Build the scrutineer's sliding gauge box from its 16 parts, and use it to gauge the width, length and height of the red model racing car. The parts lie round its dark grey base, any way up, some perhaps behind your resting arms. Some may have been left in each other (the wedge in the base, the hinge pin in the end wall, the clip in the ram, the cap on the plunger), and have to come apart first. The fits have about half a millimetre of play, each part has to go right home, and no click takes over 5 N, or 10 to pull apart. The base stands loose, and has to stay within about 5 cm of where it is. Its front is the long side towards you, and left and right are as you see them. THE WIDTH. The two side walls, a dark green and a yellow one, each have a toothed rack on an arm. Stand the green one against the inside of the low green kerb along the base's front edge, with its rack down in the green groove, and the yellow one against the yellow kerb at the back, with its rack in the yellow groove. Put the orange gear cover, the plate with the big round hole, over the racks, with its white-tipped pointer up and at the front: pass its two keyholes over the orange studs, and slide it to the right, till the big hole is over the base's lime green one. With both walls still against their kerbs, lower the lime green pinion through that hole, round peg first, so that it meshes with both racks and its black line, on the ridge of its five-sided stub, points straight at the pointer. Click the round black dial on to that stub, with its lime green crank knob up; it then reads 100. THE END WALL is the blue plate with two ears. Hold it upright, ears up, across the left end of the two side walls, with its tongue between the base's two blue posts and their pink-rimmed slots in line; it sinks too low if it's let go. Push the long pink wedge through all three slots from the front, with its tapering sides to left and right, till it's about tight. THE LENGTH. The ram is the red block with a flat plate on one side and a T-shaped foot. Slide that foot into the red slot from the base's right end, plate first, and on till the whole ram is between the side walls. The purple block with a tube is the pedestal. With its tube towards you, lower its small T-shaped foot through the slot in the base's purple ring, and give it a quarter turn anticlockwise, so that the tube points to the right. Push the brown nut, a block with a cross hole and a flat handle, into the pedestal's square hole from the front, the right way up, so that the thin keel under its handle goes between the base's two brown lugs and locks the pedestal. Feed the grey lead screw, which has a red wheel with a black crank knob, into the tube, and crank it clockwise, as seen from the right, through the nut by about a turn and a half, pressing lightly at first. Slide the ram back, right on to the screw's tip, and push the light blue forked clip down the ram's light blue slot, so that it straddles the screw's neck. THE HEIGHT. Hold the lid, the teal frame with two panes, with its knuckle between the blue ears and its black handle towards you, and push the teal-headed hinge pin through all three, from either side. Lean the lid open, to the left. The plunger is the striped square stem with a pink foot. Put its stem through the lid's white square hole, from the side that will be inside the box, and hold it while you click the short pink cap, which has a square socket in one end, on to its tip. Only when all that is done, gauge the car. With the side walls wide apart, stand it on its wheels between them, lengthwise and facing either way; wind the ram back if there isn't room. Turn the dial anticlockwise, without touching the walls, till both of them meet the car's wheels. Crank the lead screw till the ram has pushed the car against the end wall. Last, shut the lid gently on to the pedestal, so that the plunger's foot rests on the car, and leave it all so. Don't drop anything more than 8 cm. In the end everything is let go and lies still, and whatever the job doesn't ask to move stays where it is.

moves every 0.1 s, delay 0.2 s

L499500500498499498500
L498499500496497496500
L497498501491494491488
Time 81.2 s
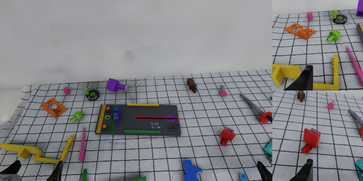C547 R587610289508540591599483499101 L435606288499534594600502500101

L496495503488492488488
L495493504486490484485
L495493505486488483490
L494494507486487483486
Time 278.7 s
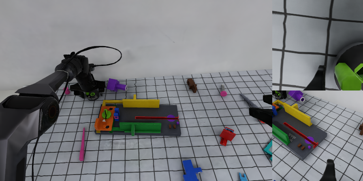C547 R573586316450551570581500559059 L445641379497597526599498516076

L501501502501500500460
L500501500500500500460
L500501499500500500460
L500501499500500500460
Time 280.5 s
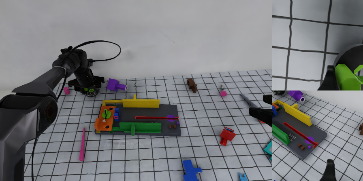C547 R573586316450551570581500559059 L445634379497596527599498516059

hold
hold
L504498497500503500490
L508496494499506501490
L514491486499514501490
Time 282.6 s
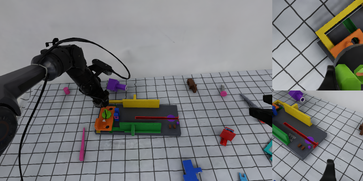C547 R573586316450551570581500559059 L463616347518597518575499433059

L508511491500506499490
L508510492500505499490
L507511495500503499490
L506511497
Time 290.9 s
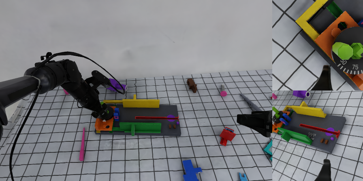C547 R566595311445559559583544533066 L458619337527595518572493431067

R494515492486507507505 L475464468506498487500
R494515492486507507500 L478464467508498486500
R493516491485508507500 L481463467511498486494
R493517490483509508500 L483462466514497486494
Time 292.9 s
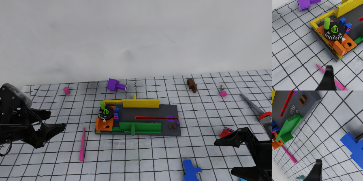C547 R554616293442576529544560433082 L441594312550562561579496439062

R498516484482514501500 L500497501
R499513488486511500500 L499498501
R500511490489509500500
R501510491491508500500
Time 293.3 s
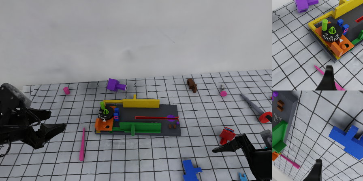C547 R552619288443579523531546417082 L442593311550562561579497439062

R501510491491508499500
R501510491491508499500
R501508493493506499500
R501508493494505499500
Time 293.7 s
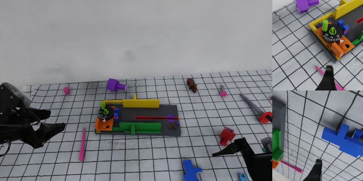C547 R552622286444580520522537410082 L442593312550561561579497439062

R501508493494505499500
R501507494495503498500
R502506496497502498500
R502504498
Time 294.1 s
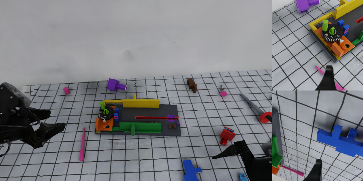C547 R551623284444581518517532407082 L442593312550561561579497439062

R502504498
R502504498
R502504498
R502503498
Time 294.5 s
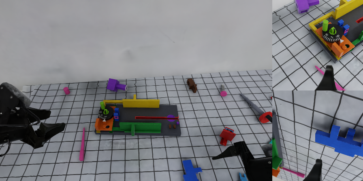C547 R551623284445581518517532407082 L442593312550561561579497439062

R501502499
hold
hold
hold
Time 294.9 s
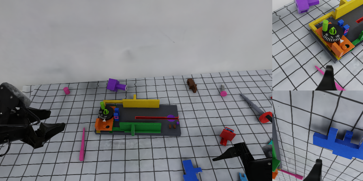C547 R552624284446582518517532407082 L442593312550561561579497439062

R500500499497500500490
R499500498495500500490
R499499497489502500466
R498498496485502499470
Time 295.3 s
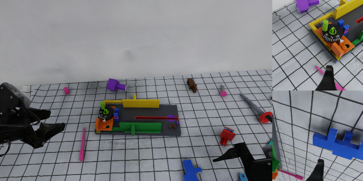C547 R552624283446583517517530406074 L442593312550561561579497439062

R498498494481503498470
R499499493479503498485
R500499494483503498493
R500499494487502498500
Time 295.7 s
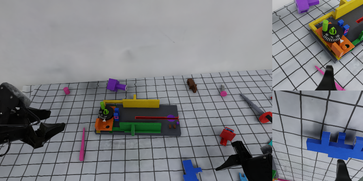C547 R552625282449586501513509401032 L442593312550561561579497439062

R499498496493500499500
R499497497496500500500
R499497498
R498497499
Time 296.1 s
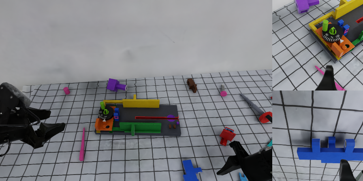C547 R553625281451587496511501401031 L442593312550561561579497439062

R498497499
R499497499
hold
hold
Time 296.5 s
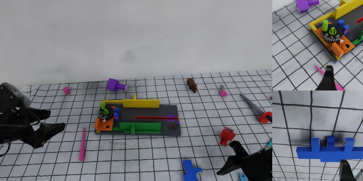C547 R552625281450587495511500401031 L442593312550561561579497439062

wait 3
R498504501
R496507501
R491516500
R487524501
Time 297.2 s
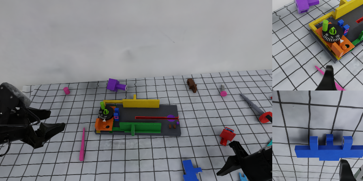C547 R552625281450587493512499401031 L442593312550561561579497439062

R483529500501500501500
R483530502
R485526502
R488522501
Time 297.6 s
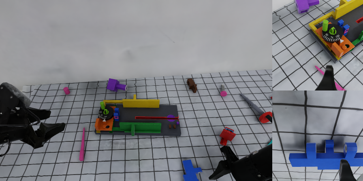C547 R546634280450586492514498401031 L442593312550561561579497439062

R493516501
R496511501
R499507501
R501504500
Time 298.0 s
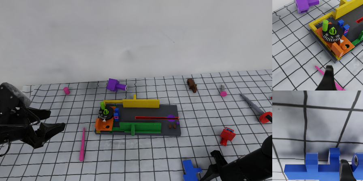C547 R543638280449586493513499401031 L442593312550561561579497439062

R502504499
R502503499
R502503499501501499469
R501502500500500499469
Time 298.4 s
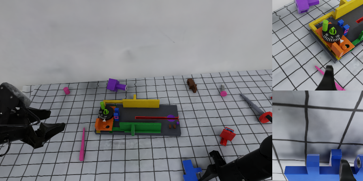C547 R543639280450586493513499401031 L442593312550561561579497439062

R501501500500500499484
R501501500500500500489
R501501500500500500489
R501501500500500500489
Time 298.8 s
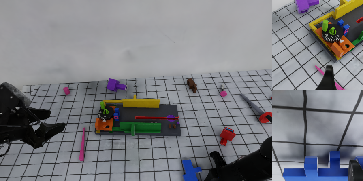C547 R543639280450586493513500401012 L442593312550561561579497439062

R500495500
R500490499
R500481499
R499472499
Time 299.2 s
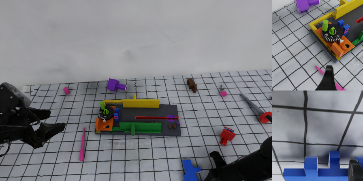C547 R544639280450587493512500401012 L442593312550561561579497439062

R498477500
R498485499
R498492499
R498493500
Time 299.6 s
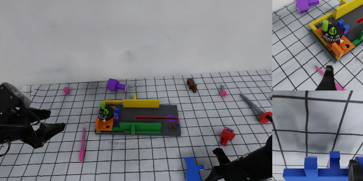C547 R544633280451587493512499401012 L442593312550561561579497439062

R498494500
R498494501
R498495500
R499497500
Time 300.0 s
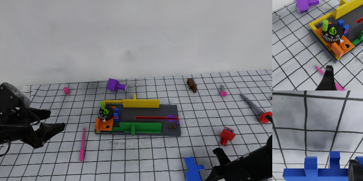C547 R544633280450586493513499401012 L442593312550561561579497439062

hold
hold
hold
R498498504502498500490 L502503499497500500500
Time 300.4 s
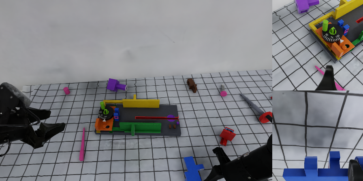C547 R543632280450586493513499401012 L442593312550561561579497439062

R496496508504495501490 L503506499494500499500
R492492516508490502490 L505513496487498497492
R488490521512485503490 L508520494481497496492
R485489525514482504490 L509525493477496496491
R484489526515481504490 L508527492475495497495
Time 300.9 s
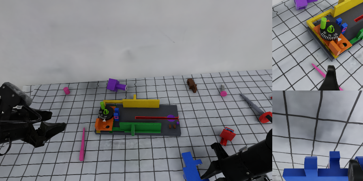C547 R541629285449586496521508402012 L443595311551566556580488441055

R483488526515481505490 L505527493475493499493
R482487526515481505490 L504527493475492500495
R482487525515481505490 L502527494476491503492
R482486525516482505490 L501527495476490504494
